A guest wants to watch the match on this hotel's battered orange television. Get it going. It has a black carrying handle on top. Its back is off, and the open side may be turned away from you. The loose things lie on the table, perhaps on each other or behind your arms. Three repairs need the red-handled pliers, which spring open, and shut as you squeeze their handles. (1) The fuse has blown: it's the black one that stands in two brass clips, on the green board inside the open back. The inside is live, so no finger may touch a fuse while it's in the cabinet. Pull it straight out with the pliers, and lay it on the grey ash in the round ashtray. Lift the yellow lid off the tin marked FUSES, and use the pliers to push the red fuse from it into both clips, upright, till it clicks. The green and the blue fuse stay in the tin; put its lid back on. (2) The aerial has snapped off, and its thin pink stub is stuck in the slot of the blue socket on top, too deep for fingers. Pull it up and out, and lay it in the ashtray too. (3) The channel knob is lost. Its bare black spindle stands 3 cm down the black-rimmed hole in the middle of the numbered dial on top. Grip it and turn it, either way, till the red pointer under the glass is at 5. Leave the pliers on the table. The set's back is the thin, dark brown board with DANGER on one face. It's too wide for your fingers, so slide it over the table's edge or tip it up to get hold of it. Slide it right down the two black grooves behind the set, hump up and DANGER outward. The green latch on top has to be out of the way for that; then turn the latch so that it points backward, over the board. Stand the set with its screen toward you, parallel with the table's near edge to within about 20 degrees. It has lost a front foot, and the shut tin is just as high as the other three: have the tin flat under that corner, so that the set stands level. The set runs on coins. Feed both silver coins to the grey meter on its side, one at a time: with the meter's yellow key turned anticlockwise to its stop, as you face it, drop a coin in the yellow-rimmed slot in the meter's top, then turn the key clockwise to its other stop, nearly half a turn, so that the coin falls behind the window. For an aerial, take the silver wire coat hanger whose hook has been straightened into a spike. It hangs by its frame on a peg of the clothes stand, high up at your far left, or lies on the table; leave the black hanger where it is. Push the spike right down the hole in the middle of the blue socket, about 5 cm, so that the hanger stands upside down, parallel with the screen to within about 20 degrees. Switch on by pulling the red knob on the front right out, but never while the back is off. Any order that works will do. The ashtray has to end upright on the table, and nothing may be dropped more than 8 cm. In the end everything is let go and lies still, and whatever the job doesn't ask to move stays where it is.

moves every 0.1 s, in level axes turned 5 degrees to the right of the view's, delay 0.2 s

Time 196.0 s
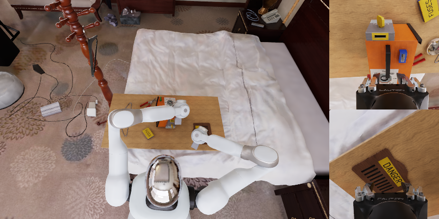C542 R573629346522586545410500543069e631530272 L511597378482581555402488485042e448508298

L499513498e497511506
L499510499e497512506
L500510499
L500509500
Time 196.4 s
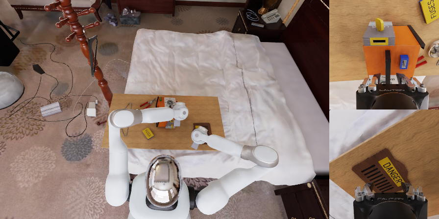C542 R573629346522586545410500543069e631530272 L510603377481581555402488485041e447511300

L500508501
L500508501
L500508501
L500507501e499509505
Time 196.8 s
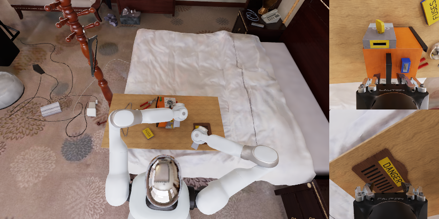C542 R573629346522586545410500543069e631530272 L510606378482582555402488485041e446513301

L500504501500500501460e498508504
L500502499500500500460
L501500500500500500471
L501500499500500500488
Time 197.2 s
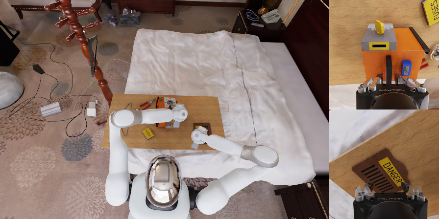C542 R573629346522586545410500543069e631530272 L510607378481581555402487485012e446515302

L501500499500500500488
L501500499500500500488
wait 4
L501490500
L500479500
L499470501501501500490
L498463506503502499490
